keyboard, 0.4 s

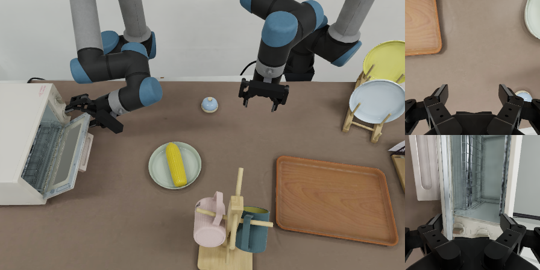R -394 759 567, -90 45 -1, -45 -90 -2, 85. L 188 700 573, 1 100 -1, -97 1 22, 75. Camera 918, 1 83 55, 100 -1 0

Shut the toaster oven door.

R> a39 r25 s1 L> a106 f38 s45 q12
